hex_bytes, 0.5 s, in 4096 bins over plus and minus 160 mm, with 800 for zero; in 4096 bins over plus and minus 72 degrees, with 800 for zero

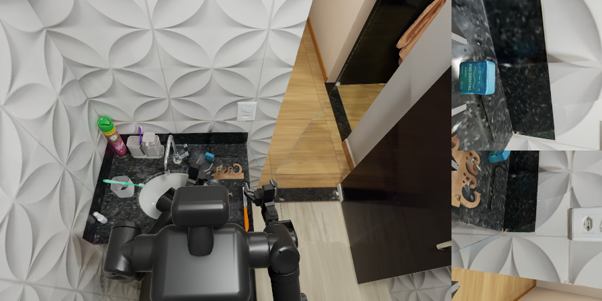R 167 1117 516, -17 28 95, 98 -2 19, 107. L -78 1188 636, 33 28 90, 94 2 -35, 65. Camera 1223, 2 86 52, 100 -2 0

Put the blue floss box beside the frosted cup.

8008008008008008000007F98358907E98067D464D
